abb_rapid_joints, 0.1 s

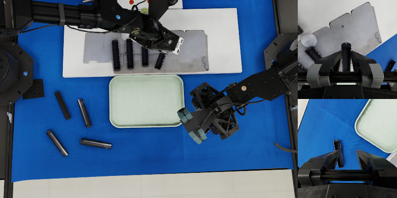R joints 28 1 33 1 43 -5, -168 -150 84, -11 20 -97, 85 52 1, 42. L joints 7 24 6 -2 36 -55, 57 -51 66, 4 -41 -91, -44 -83 36, 18. Camera -268 10 925, 19 -1 -98, -4 -100 0
T_ROB_R: MoveAbsJ [27.8,0.6,32.8,0.7,43.2,-4.5], vmax, fine, tool0;
T_ROB_R: g_MoveTo 41.9;
T_ROB_L: MoveAbsJ [6.7,23.8,6.0,-2.5,35.8,-55.5], vmax, fine, tool0;
T_ROB_L: g_MoveTo 18.0;

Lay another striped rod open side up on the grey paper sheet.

T_ROB_R: MoveAbsJ [30.6,2.8,30.3,1.1,51.4,-5.8], vmax, fine, tool0;
T_ROB_R: g_MoveTo 42.1;
T_ROB_L: MoveAbsJ [7.6,27.5,-1.6,-1.9,46.7,-62.1], vmax, fine, tool0;
T_ROB_L: g_MoveTo 3.7;
